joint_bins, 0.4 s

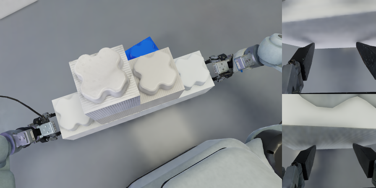R joints -138 18 78 116 15 1 -47, 294 -325 308, 28 49 -83, 96 -15 23, 60. L joints 53 -21 -9 -97 -8 -6 70, 402 276 309, 10 -55 -83, -96 16 -23, 61. Camera 161 50 1336, 17 -10 -98, -49 -87 0

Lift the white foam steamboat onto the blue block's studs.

138 89 122 94 148 141 127 149 111 115 135 131 136 145 132 151
